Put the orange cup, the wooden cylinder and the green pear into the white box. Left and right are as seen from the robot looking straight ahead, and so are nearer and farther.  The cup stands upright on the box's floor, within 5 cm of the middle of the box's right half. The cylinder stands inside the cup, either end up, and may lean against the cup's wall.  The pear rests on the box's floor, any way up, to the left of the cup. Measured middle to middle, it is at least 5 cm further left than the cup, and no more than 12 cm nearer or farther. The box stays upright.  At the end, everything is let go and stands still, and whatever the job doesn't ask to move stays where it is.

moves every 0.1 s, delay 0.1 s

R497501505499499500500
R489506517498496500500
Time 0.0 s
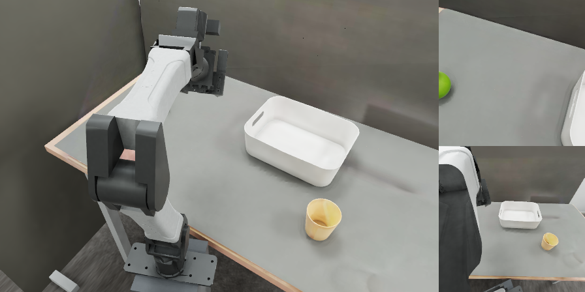C545 R488622422514568572598498482074

R478513535496492501500
R463528551492487501500
R450541559489485501500
R440549560489484501500
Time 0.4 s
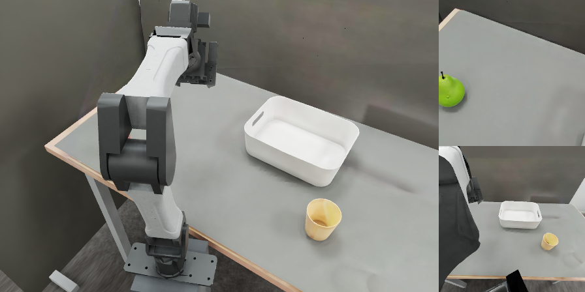C545 R478626437505571571600498495074

R434552555490484501500
R436553545490485500500
R445548533491488500500
R462536521494492500500
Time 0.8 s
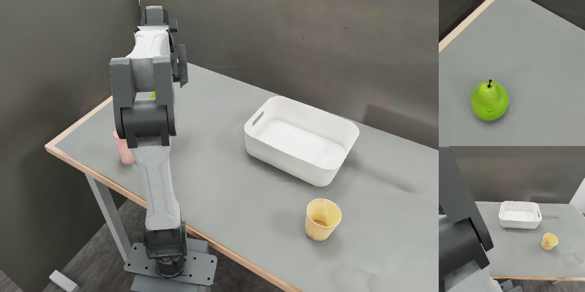C545 R457642453493577563599498514074

R481521511497497500500
R493511505
R497507504
R497509502
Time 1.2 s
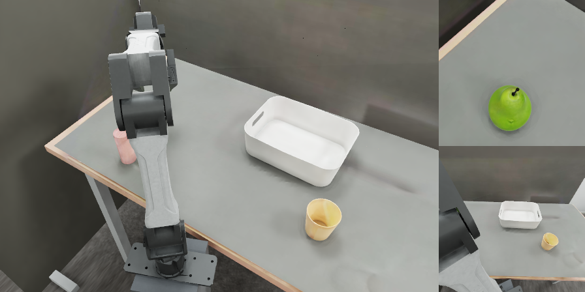C545 R452645455491578562599498517074

R497510502
R497511501
R497510501
R498508500
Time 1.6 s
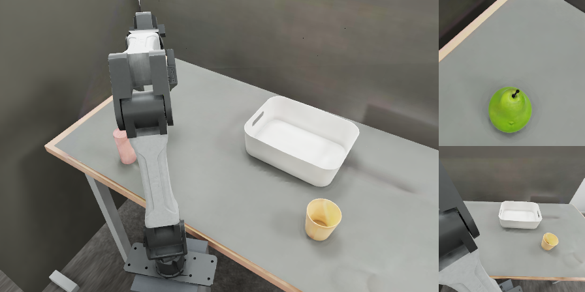C545 R452646456491578561599499516074

R499504500
hold
hold
hold
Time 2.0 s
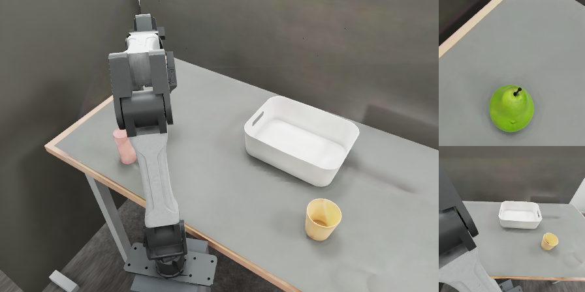C545 R452647456491579561599499516074

R499507508
R497513515
R496522523
R495528525
R495531525
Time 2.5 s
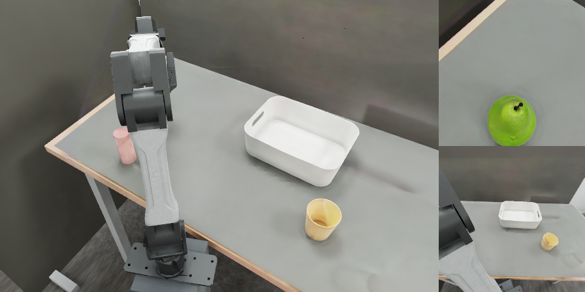C545 R451653463491579561599499516074

R496529521
R498521514
R499517510
R499514508
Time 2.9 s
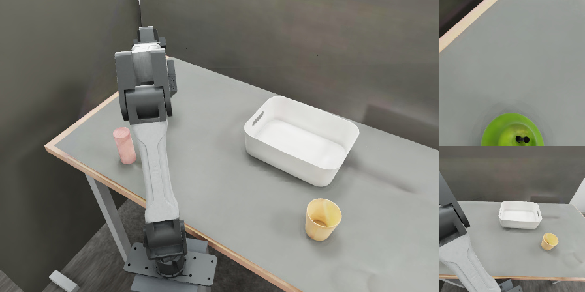C545 R449662469491579560599499517074

R499514508
R499514505
R500513504
R500509502
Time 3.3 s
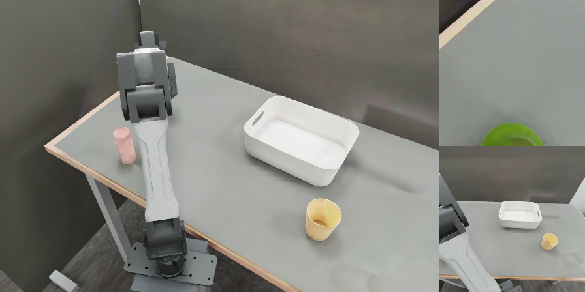C545 R449666471491579561599499517074

R500507503
R500507503
R500510503
R500511502
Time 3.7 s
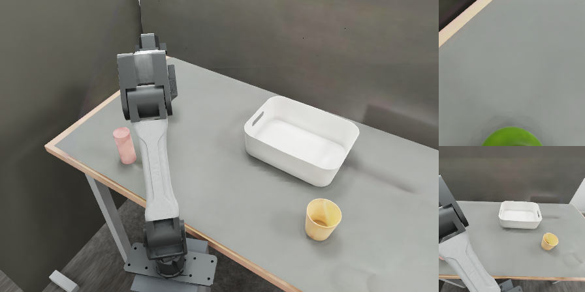C545 R449668472491579561599499517074

R500508501
R500505500
R500503500
R500502500
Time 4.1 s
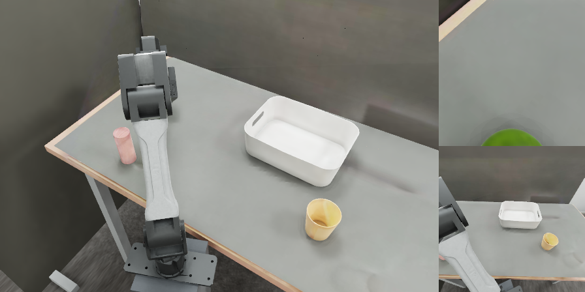C545 R449670472491579561599499517074

R500503500
R500502500
R501502500
R501501500
R501500500
hold
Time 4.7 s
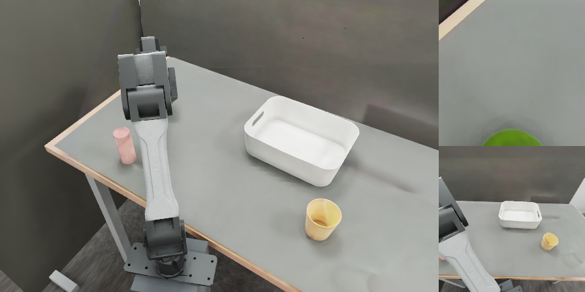C545 R449670472491579561599499517074

R500500500500500500460
R500500500500500500460
R501500500500500500460
R501500500500500500460
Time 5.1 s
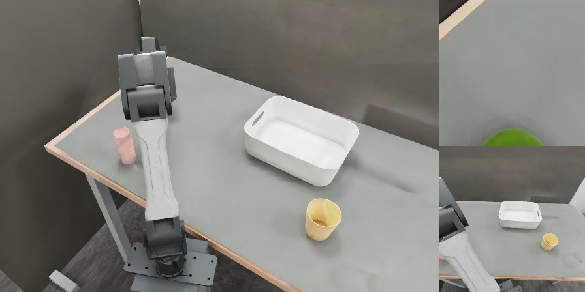C545 R449670472491579561599499517064

R500500500500500500460
R500500500500500500460
R499492505502500500490
R498485511504500501490
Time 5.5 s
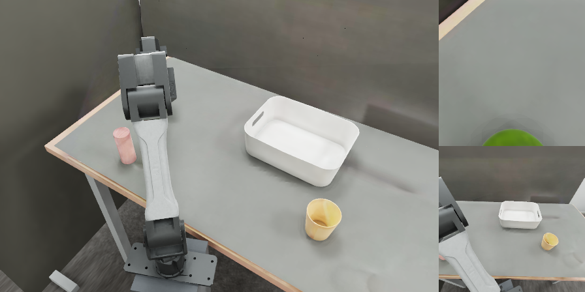C545 R449670473491579561599499517064

R503468508504500501490
R507455501
R519446492501504500490
R528433489504506500490
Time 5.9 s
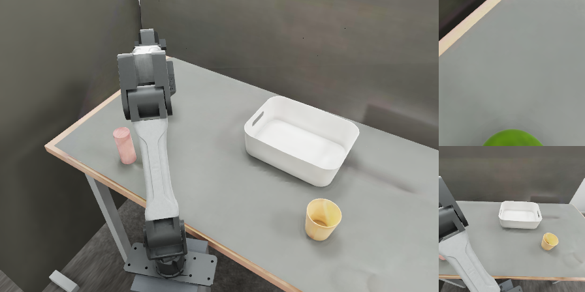C545 R449664473491580559599499516064

R542424486506509501490
R536432493509507501490
R539433491509508501490
R525453491506505500490
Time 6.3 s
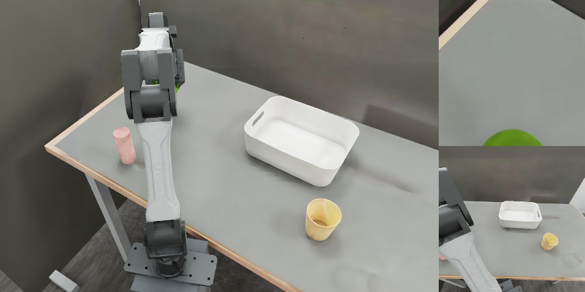C545 R459651470495579560600499510064

R514468492504502500490
R507475496505501500490
R504478496504500500490
R505478495504501500490
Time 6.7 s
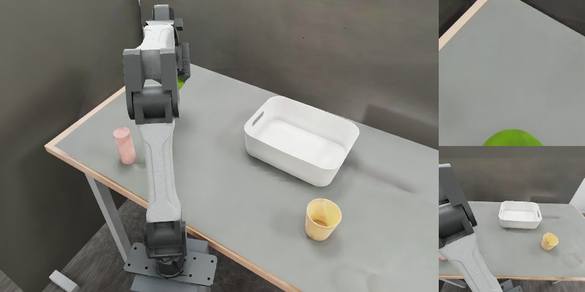C545 R462647469497579561600499507064

R505478495504500500490
R504480496503500500490
R504487496
R503497498
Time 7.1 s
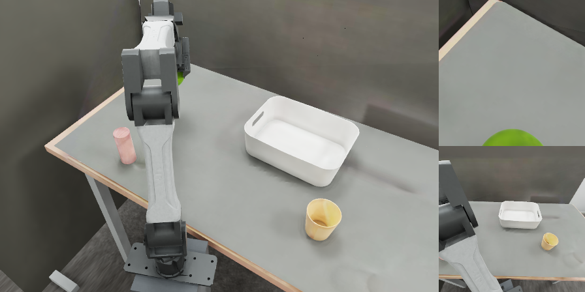C545 R463641468497577564600499507064

R501503500
R500503500
R499503500
R500503500
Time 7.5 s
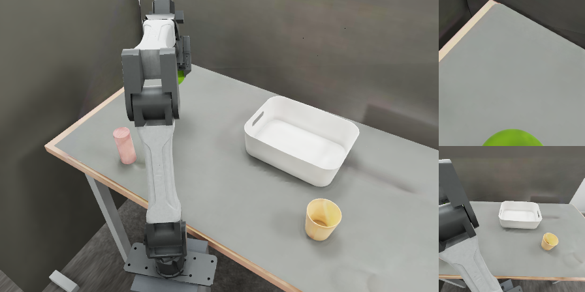C545 R463641468497577564600499506064

R500502501
R500502501
R500502501
R500502501
R500502501
R500502501
R507502500500501500490
R528502497500504500490
R557502491499508500490
R586502481498511500490
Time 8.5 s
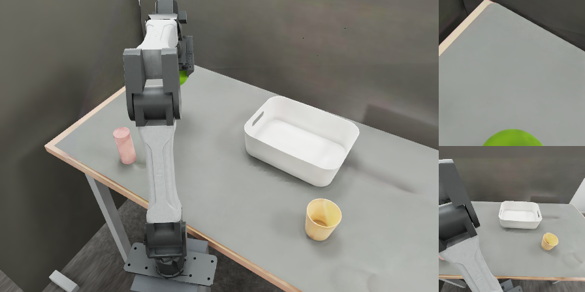C545 R468641468499577564600498504064

R605502467497513500490
R611498454498513501490
R607496442499513501490
R596496435500511501490
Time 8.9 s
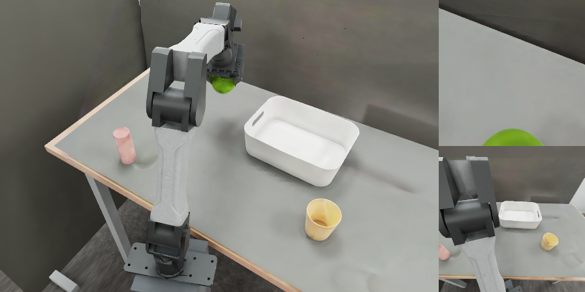C545 R513642456514579560598498480064

R580498432500509501490
R562500437500507502490
R541501448500504502490
R520501466500501502490
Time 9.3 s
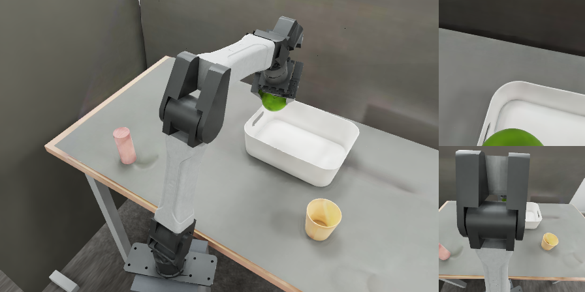C545 R542641434524579557593498464064

R502502483
R490502495501496502490
R487502498501496502490
R488501498501497502490
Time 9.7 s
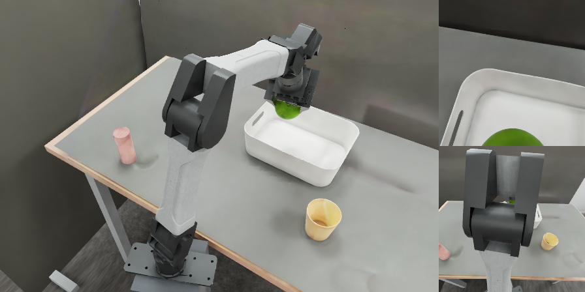C545 R545641430524579556593498464064

R489500498
R490500498
R493499499
R495499501
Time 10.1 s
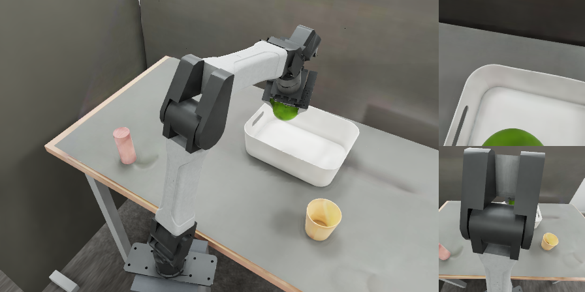C545 R543641429522579557594499465064

R497501501
R498501501
R499501501
hold
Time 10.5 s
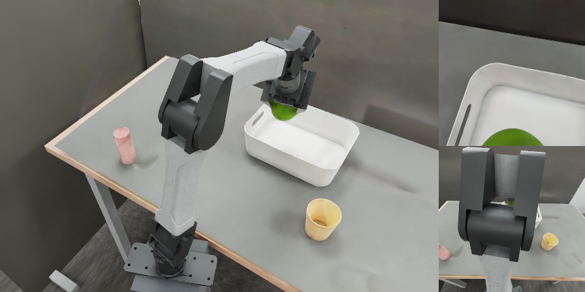C545 R543641429521579558594500465064

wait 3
R501509504
R501519508
R501533509
R501545509497500502490
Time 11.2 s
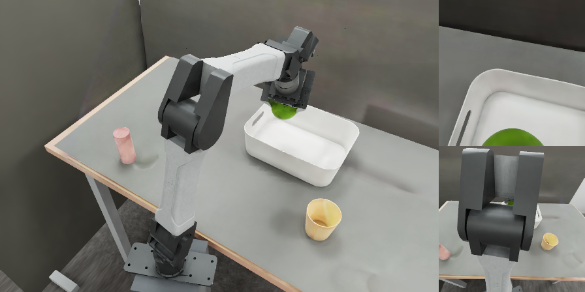C545 R543643432523576561594498467063

R501540504495500503490
R502548502494501504490
R502554503495501504490
R502547501495501504490
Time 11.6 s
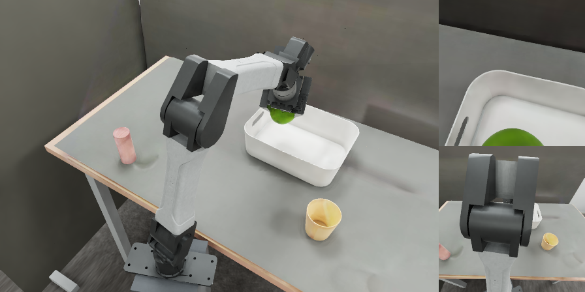C545 R544649434523575562595498468063

R499551497494501505490
R499551498495501503490
R499548498495501503490
R498547495494501505490
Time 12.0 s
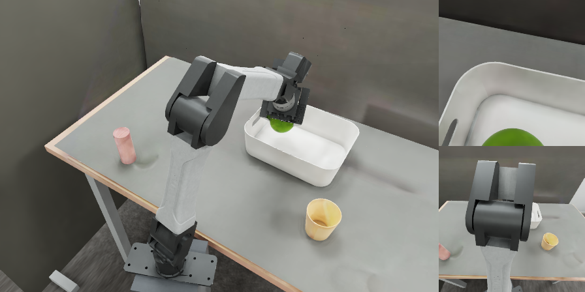C545 R544661435523575562595498468063

R499536495494501504490
R500526496495501503490
R501520497496501503490
R501520497496501503490
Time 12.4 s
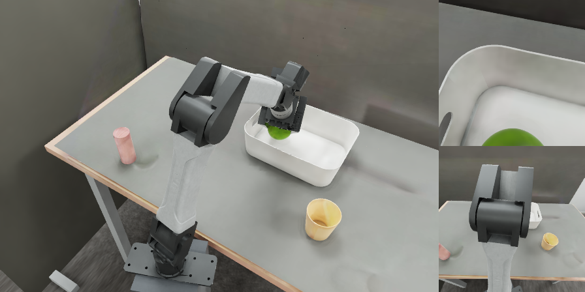C545 R543665435522577561595499468063

R501520497496501502490
R501516497497501502490
R501509498
R502503498
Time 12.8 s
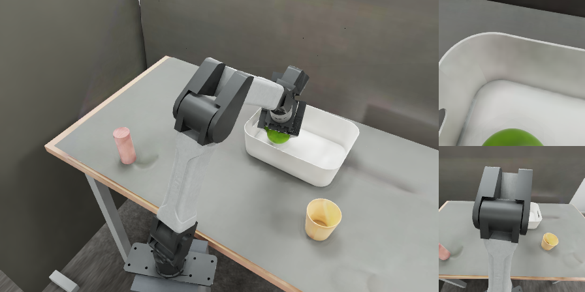C545 R543669434520579558595500468063

R502502499500501500514
R502502499499501500512
R501502499499501500511
R501501498
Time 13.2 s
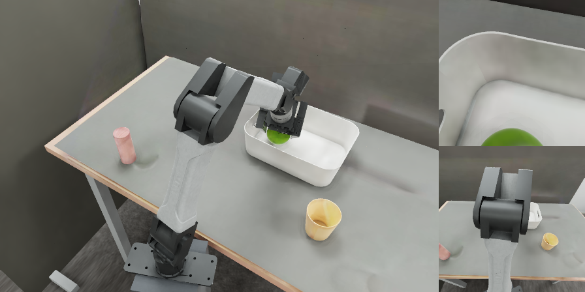C545 R543669435520579558595500468075

hold
hold
hold
hold
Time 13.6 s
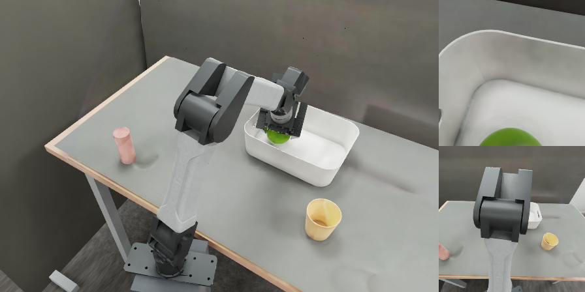C545 R543670434521579558595499468074

R503492504502500499500
R507485509504500497500
R507470509504500497500
R506455509503500498500
R507438505504501497500
R509426503506502495500
R507425487507504494500
